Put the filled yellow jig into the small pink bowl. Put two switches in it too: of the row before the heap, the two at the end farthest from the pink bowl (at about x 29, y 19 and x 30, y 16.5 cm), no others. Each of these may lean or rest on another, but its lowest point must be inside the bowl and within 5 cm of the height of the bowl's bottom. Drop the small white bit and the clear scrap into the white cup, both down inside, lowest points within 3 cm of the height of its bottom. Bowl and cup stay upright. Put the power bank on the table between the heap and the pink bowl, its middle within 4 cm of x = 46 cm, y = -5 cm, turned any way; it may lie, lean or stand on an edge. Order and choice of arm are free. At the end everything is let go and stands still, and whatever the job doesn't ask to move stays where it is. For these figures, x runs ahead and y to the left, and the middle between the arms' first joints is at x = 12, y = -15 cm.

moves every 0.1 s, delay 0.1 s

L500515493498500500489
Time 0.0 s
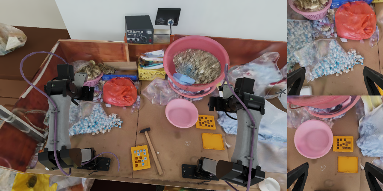C556 R597672350502589546600501493090 L428670367504587550599502489090

L499530486496500500489
L498548475494500500477
L498554470494501500483
L497557469495501501474
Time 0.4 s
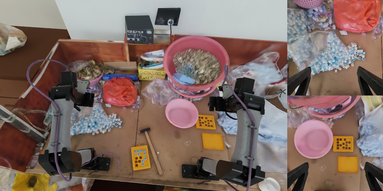C556 R597672350502589546600501493090 L428683361505591542599500489067

L497558471495501501483
L497558474496501501478
L496558476497501501487
L495556479498501501486
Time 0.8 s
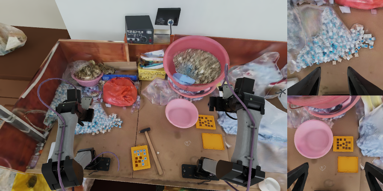C556 R597672350502589546600501493090 L428705349505594533599499488037

L496554481499500501493
L496551484501500501494
L497549486
L497540491503500501500
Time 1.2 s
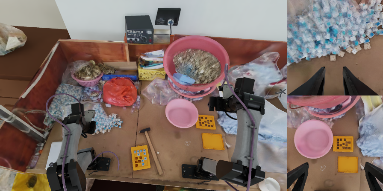C556 R597672350502589546600501493090 L427725339505596527599498489026

L497531496504500500500
L498515502504500500500
L498505505504500500500
L500498506504501500500
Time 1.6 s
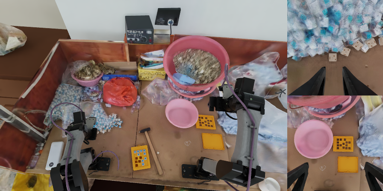C556 R597672350502589546600501493090 L427735336504596528600499490025

L500498503
hold
L501500498
L502500498
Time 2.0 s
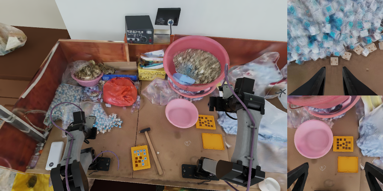C556 R597672350502589546600501493090 L426735338503595531600500490025

L502500498
L502500498
L502500498
L502500498
L501500498
L501500497
L501501497
L501501497
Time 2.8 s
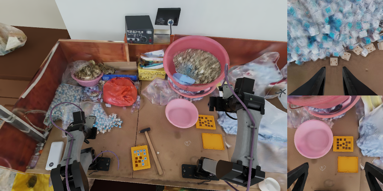C556 R597672350502589546600501493090 L426735338504595531599499490025

L500501497
L500501497
L500507498
L500512498
L500516499
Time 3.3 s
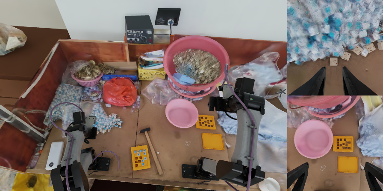C556 R597672350502589546600501493090 L426735338504595531599499490025

L499516502
L499515504
L499515506
L498509506
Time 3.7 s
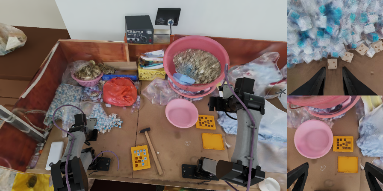C556 R597672350502589546600501493090 L427741337505595529599498490025

L498504506
L499500505
L499500502
hold
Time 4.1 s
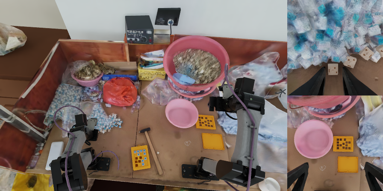C556 R597672350502589546600501493090 L426743338504595530599499490025

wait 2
L500501500499500500495
L500501500499500500495
L500500500500500500494
L500500500500500500494
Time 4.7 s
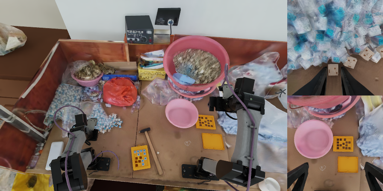C556 R597672350502589546600501493090 L426743338504595530599499490020

L500500500499500500494
L500500500499500500494
L500500500499500500494
L500499500500500500495
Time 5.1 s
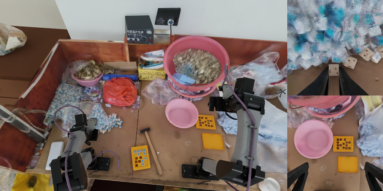C556 R597672350502589546600501493090 L426743338504595530599499490014

L500499500500500500495
L500499500500500500495
L500488500499500500507
L501475500
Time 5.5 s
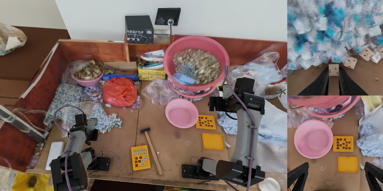C556 R597672350502589546600501493090 L426743338504595530599499490014

L507461503
L513454503
L517463500
L516474495496496500500
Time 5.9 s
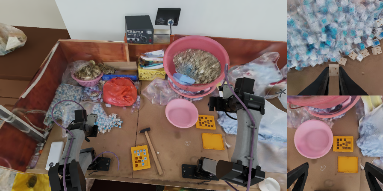C556 R597672350502589546600501493090 L429731341506594534599499486014

L508488492495495500500
L502494493497494501500
L497496496498495501500
L496495499500496502500
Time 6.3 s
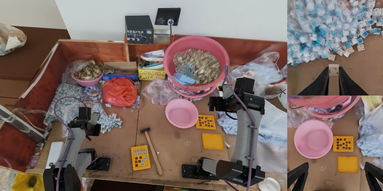C556 R597672350502589546600501493090 L433728340507595530599497486014

L496495501501497502500
L497495502501497502500
L497495502501497502500
L497494502501498502500
